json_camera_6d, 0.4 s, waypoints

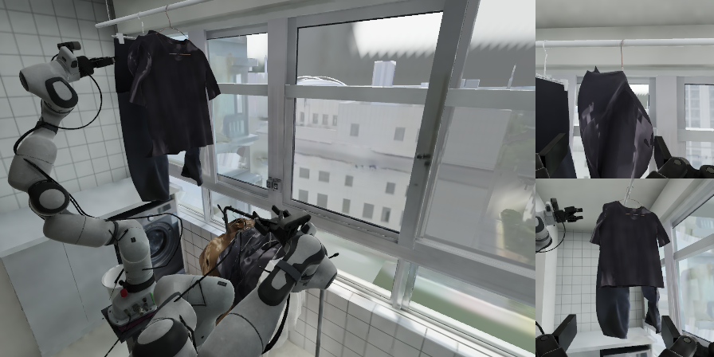R -17 118 1021, -59 -55 59, 77 -19 61, 88. L -677 -527 1189, 55 -52 65, 82 20 -53, 88. Camera 2104, 0 -93 -36
{"right": {"position": [-0.017, 0.118, 1.021], "rotation": [0.223, -0.815, -0.535, 0.773, -0.187, 0.606], "gripper": 0.088}, "left": {"position": [-0.677, -0.527, 1.189], "rotation": [-0.144, -0.828, -0.542, 0.825, 0.203, -0.528], "gripper": 0.088}}

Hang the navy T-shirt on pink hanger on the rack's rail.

{"right": {"position": [-0.017, 0.118, 1.021], "rotation": [0.223, -0.815, -0.535, 0.773, -0.187, 0.606], "gripper": 0.088}, "left": {"position": [-0.681, -0.533, 1.196], "rotation": [-0.138, -0.833, -0.536, 0.832, 0.196, -0.519], "gripper": 0.088}}
